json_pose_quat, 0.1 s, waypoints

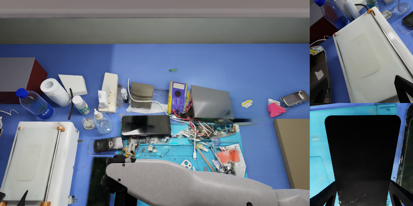R 413 106 41, 0 0 -100, 9 100 0, 69. L 379 391 187, 77 1 -64, -33 -84 -42, 89. Camera 357 22 743, 42 0 -91, 1 -100 0
{"right": {"position": [0.413, 0.106, 0.041], "rotation": [0.000, -0.046, -0.999, 0.000], "gripper": 0.069}, "left": {"position": [0.379, 0.391, 0.187], "rotation": [0.124, -0.870, 0.249, -0.407], "gripper": 0.089}}

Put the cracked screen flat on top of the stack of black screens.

{"right": {"position": [0.412, 0.176, 0.041], "rotation": [-0.004, -0.032, -0.999, 0.000], "gripper": 0.058}, "left": {"position": [0.379, 0.391, 0.186], "rotation": [0.126, -0.869, 0.248, -0.408]}}
